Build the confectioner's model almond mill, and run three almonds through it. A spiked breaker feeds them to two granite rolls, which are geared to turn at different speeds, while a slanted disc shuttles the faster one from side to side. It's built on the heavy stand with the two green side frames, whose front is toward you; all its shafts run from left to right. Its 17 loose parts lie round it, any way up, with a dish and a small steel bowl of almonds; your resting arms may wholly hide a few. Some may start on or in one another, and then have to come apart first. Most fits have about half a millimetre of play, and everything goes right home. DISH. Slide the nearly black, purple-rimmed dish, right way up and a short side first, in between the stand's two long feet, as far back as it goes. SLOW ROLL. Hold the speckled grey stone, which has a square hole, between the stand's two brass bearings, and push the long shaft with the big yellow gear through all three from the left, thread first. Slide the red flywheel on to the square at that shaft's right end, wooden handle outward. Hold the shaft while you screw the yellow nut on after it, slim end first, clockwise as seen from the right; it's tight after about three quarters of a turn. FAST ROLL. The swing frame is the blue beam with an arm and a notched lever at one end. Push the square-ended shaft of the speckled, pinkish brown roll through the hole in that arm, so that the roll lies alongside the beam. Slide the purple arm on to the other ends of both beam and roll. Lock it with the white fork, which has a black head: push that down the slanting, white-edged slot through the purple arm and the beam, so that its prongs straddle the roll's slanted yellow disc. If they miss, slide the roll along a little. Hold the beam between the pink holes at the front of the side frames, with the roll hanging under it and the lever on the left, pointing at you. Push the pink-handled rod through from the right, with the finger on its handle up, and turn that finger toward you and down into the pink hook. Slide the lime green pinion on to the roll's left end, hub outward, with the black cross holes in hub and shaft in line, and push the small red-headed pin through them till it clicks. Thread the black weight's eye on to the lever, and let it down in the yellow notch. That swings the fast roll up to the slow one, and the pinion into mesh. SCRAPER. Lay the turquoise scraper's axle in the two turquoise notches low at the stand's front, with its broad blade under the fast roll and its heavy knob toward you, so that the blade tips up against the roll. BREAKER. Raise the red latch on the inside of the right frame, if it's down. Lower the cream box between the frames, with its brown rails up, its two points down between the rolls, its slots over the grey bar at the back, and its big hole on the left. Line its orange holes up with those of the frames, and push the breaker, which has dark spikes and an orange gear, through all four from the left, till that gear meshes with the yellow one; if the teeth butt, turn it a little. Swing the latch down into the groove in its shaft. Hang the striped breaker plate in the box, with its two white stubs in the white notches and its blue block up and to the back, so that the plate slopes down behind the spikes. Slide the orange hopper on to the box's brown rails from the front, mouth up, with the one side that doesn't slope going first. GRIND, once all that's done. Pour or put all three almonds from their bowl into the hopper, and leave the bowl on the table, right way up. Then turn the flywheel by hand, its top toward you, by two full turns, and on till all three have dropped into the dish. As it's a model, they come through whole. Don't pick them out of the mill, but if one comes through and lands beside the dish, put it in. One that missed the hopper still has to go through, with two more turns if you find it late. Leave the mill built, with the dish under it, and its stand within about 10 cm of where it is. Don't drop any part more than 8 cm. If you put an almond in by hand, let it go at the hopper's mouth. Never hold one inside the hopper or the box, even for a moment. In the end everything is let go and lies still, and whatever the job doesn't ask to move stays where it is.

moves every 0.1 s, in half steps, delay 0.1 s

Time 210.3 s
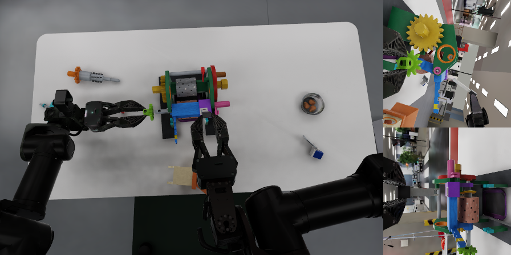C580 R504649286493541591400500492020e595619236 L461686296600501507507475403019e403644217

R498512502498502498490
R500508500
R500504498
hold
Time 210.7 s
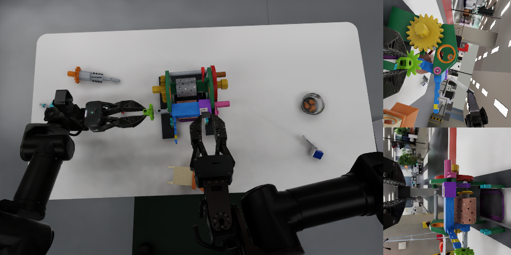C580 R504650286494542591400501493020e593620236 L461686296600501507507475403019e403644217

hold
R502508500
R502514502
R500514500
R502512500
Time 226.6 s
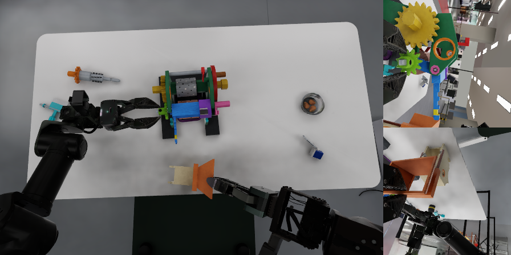C580 R505671247422553532445417504005e626598193 L471687296600500505505482402032e406643220

R502496500 L481500504
L480498502
L480498504
L480500504
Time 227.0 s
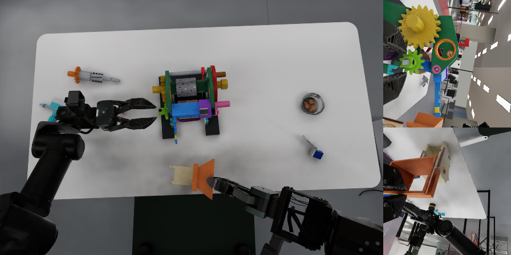C580 R505670247422553533445417504005e626597192 L468687296600500505505482402032e406643220

L480500504
L482498502
L488496503
L492498503
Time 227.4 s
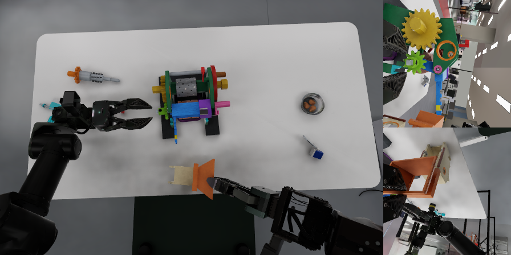C580 R505670247422553533445417504005e626597192 L466687296600500506506482402032e406643221

L492498503
L494498503
L494498503
L494498503
L494500501
hold
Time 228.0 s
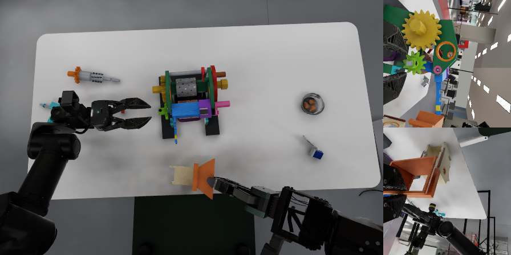C580 R505670247422553533445417504005e626597192 L465687296600500506506482402032e406643221

hold
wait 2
R506492505503496494496 L500500500504502504500
R513482507505492486496 L500500500507504507500
R515478516514486479496 L502496500513510513500
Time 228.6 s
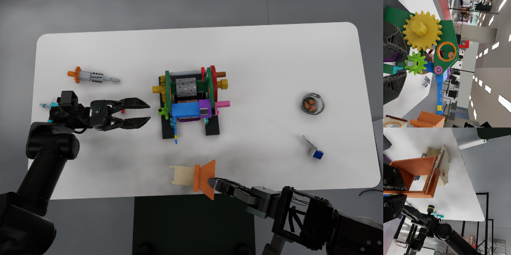C580 R507670247424557531441420502005e626596192 L464687296600503505506485401032e405642221

R515480516518482476496 L502496498518516518500
R516482518519482474496 L498490500524518520500
R516482518519482474496 L496490502524518522500
R514482519519482474496 L492488499524520524500
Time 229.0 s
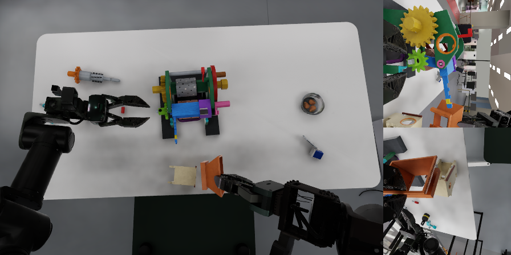C580 R511668249432568528427434484005e626593194 L463686296598518495495500400032e404638225

R514484517519480474496 L492486501526520523500
R516486518518480476496 L490486501526520523500
R518490522519482474496 L488488499526520523500
R520492522519482474496 L484488500526520523500
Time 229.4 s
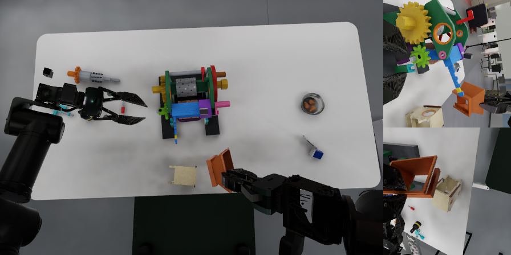C580 R516667252444578528418453467005e626594198 L461684295592536486479516404032e400633228

R518490520516482475496 L484490498524520522500
R520494520517482474496 L484488500526518523500
R518496520519480474496 L482490500526518523500
R518500520519480474496 L480490498526520523500
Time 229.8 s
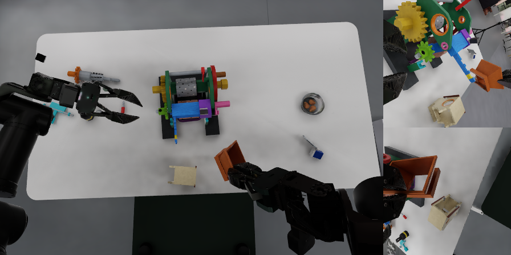C580 R521667255457585531417477449005e623596205 L456683295581557482461529413032e396627229

R518502520517482474496 L482492498526520523500
R516504520516482475496 L480494500524520522500
R518506520518482476496 L480496500524520522500
R521510516517482474496 L480498500526520523490
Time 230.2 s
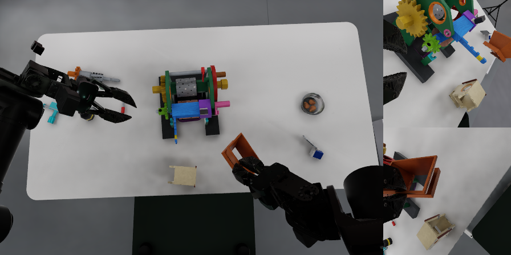C580 R526669258470588537422500437005e620599212 L451682295567573484443535426031e392622229

R517514514515480473496e478526536 L480498498526520523490
R517518516517480474496e478528536 L480500498524520522493
R515522514517482474496 L480502500524520522500
R515528508515482473496 L480506500526520523500
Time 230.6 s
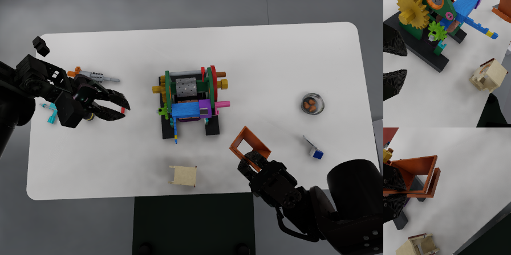C580 R531673262483588544434524428005e616603218 L445683296551585490428536441024e388618227

R515530510515480473496 L480508498526520523500
R515534510515480473496 L482512498524520522500
R513538509515482473496 L484512500524520522500
R514550505513482473496 L486514501524520522500
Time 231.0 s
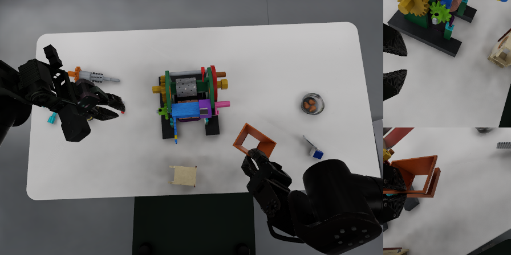C580 R535680265495584554451545425005e611609223 L440687296534594501415531459023e385616225

R512560501513480473496 L488518501524522520500
R508568499508488483496 L490522499522520520500
R505574494501494492496 L492524497520518520500
R505556492498496496496 L498518498515512512500
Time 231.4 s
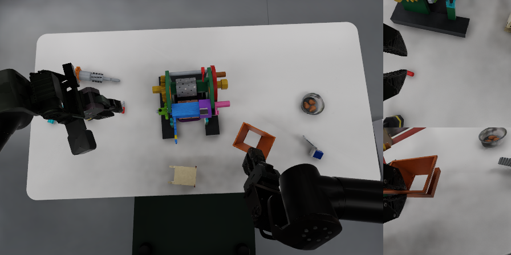C580 R537693266499581558463554424005e608615225 L437691297521597512406523475023e383616222

R503546492 L498522498517514514500
R500546496 L492532503522516520500
R499532494 L502522496513512511500
R497512494 L503524494511512511500
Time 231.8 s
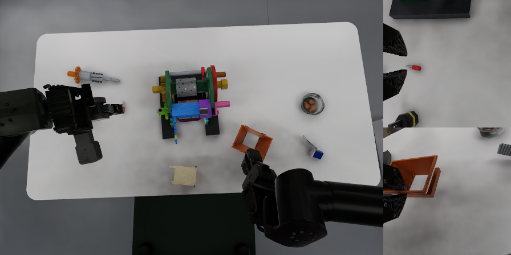C580 R538700266500582558464554424005e607618223 L435695298511597523402515486023e381617220

R496502500 L498530504517514516500
L504530496513512511500
L504524496509510509500
Re497492510 L502522498507508509500
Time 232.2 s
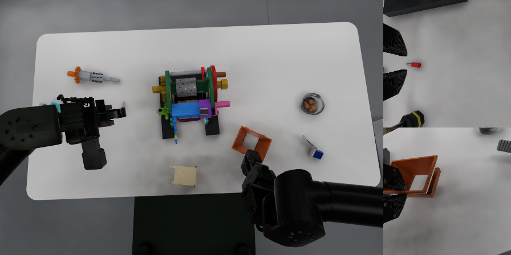C580 R538701265499582557463553424005e607618224 L434700299505595532400507495023e381618218

Re497490510 L506520499507506507500
R500496504 L510518499507506507500
L511514495504506504500
L512514497504506502500
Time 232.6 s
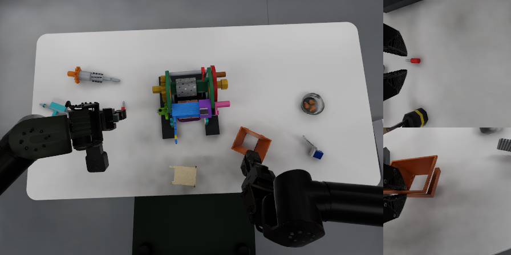C580 R538700265499582558464554424005e607617224 L433703300501593537400502498023e381619218

L512514501506506505500
L514514499504506502500
L514508497
L510504497
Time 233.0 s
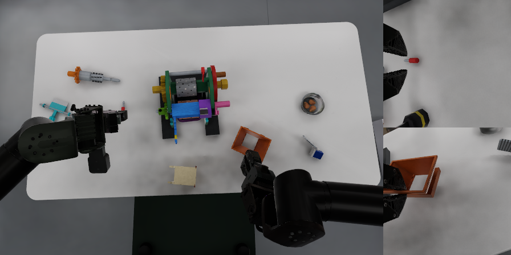C580 R538700266499582558464554424005e607617224 L434704301500592539400500500023e382620217

L510504497
L510504497
L510504497
L508502497
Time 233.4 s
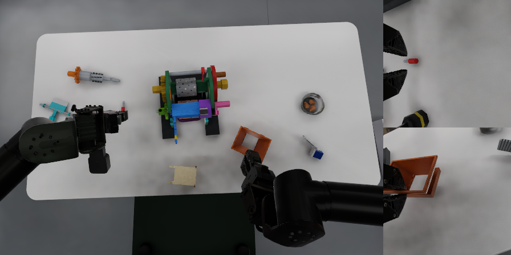C580 R538700266499582558464554424005e607617225 L434705300500592539400500501023e382620217

L504500498
hold
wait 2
R500516500 L503514506
R498528500 L505528513502500500500
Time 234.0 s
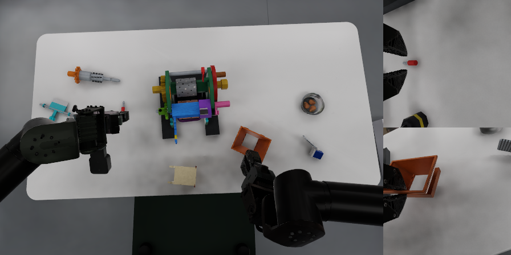C580 R537702266499581559463554424005e607617224 L436706301501592539400500502023e382621218

R501524494 L499524508
R501516492 L498520504
R500512496 L497518508
R500512496 L497520508
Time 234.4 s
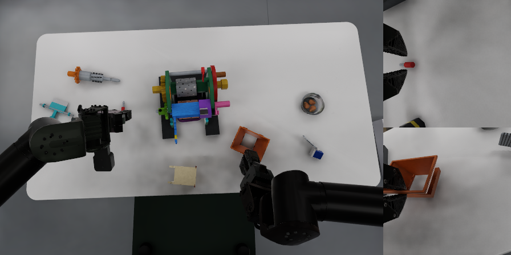C580 R537704266499581558463554424005e606618224 L436710303501592540400500502023e384623219

R500510496 L495516506
R500510496 L495514506
R500508496 L497514506
R500504496 L497516506
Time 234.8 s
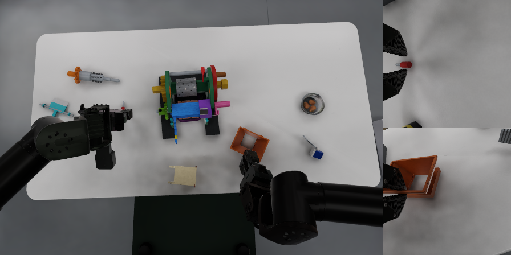C580 R537706266499581558464554424005e606619224 L436713304501592540400500501023e385624220

R500502496 L498512504
R500502496 L496508502500498500477
L498502502500498500477
L496502500500500500485
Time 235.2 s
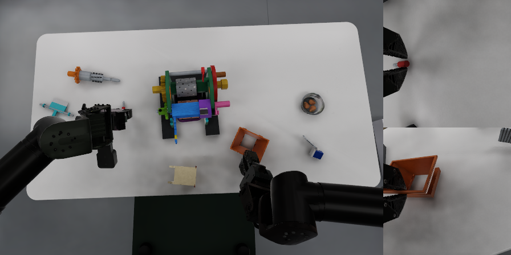C580 R537706266499582558464554424005e606619224 L436714304501592540400500501010e386624220

L496500500500500500491
L496500500500498500491
L496500500500498500491
hold
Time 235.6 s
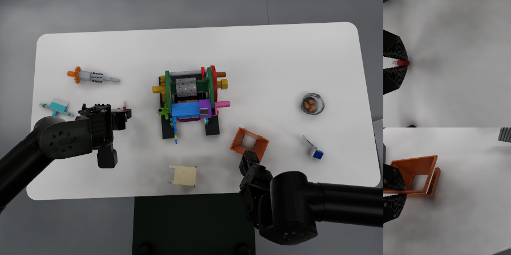C580 R537706266499582558464554424005e606619224 L436714304501592540400501501010e386624220

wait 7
R500500500500500500520 L500480500
R500500500500500500520 L500458500
R500500500500500500516 L501446506493494493491
R500500500500500500507 L503448508485486486491
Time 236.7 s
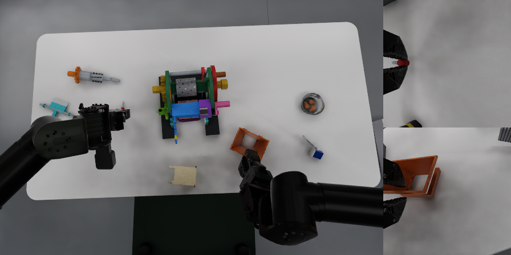C580 R537706265499582558464554424023e606619224 L436708302503594534400504497010e385622221

L501452512481478486491
L511456509477478484491
L519458510478480482491
L519460512479478484491
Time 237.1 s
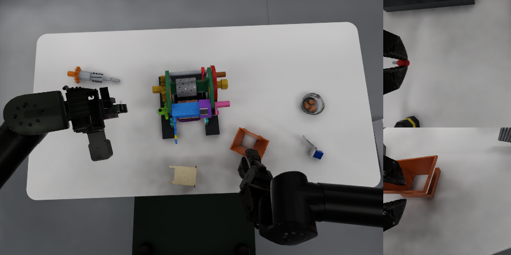C580 R537706265499582558464554424024e606619224 L437700302510598518403514479010e387620225

R501490494 L525462509477478484491
R499482488 L529460507478478482491
R498468480 L529460507478478482491
R499456472 L532460505478478482491
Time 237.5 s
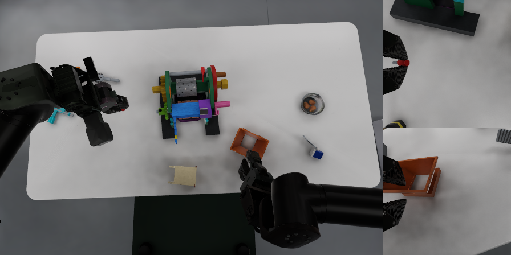C580 R538703262500582557463553424024e607618224 L442693302519598504409519462010e391619229

R493446467494494503540 L536460506479478484491
R489442465487490505540 L536460506479480484491
R491456485494494503540 L526474505487488489491
R469468493489490505540 L523476506487488491491
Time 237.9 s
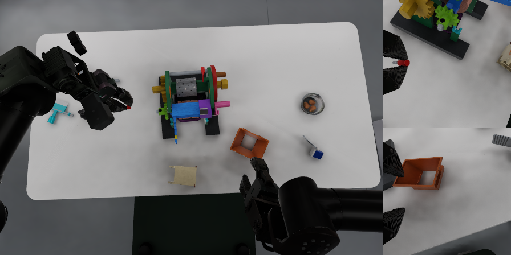C580 R536693255496586552466547419063e608614225 L447687301529595494418522447010e394619232

R445474483479484506532 L532470501483484486491
R450474495485488507521 L530472505487486489491
R448482501487490505509 L524476502487488491491
R434490496483488504500e455484554 L528474501487488489491
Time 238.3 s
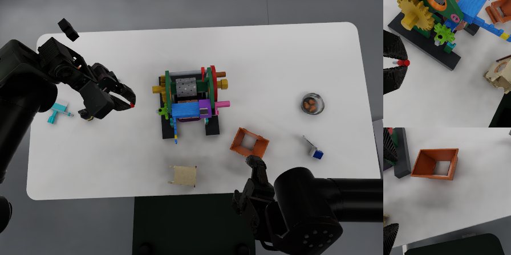C580 R524689250487592536473531409096e603611232 L452681301539591485427521435010e396619234

R424490497483486506500e446482557 L530472503487486487491
R456492502492492503500 L522482502491492491491e501486508
R456498500490492503500 L522484500491492493491e501484510
R438506492481486504500 L518480500487488493491
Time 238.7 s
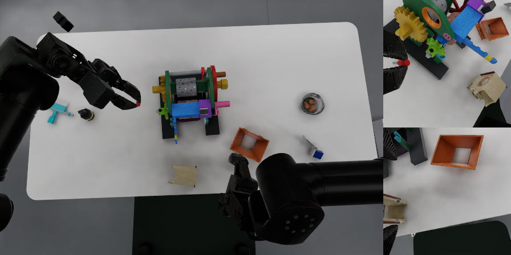C580 R513689248482595524479520404096e594610240 L457677300547586481434520428010e396618235

R430504497481486506500 L520476500485486490491
R438514502481486506500e457492530 L528472501481482486491
R444530500477486506500e463494525 L536468500478480482491
R466536503483488504500 L536474498476480482491
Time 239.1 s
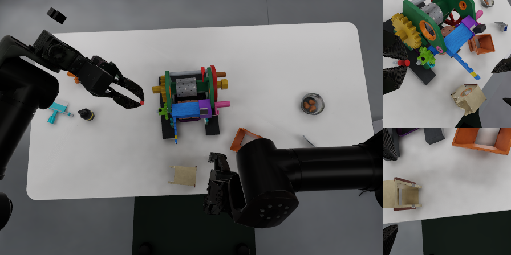C580 R501694248475597507489505401096e588611245 L462672300559577476447514417010e396617235

R482540502490492503500 L534476497476478482491e500496502
R492526495492496501500e493492507 L532482497475478484491e496496500
R497508494e495478512 L522488496477480486491
R504500504 L518492498479482486491
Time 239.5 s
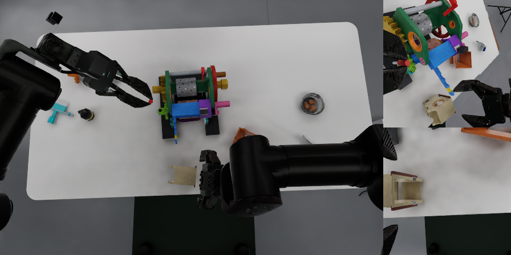C580 R499698247474597502492500400096e586611246 L469668299572564473462504408010e396618235

L514498497481484486491
L508500501487486491491
Re495482508 L504504500491490493491
Re495478510 L504504500491492493491
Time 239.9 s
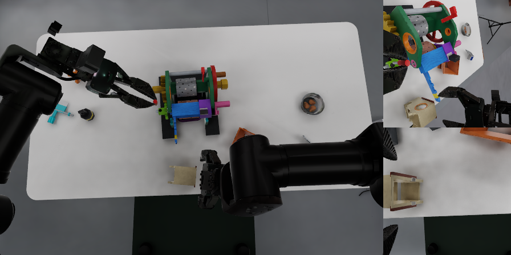C580 R499698247474597502492500400096e586609246 L470668299579556474470498405010e396620233

L504508500489490493491
L506510501489490491491
L506512499489490491491
L506514501489490493491
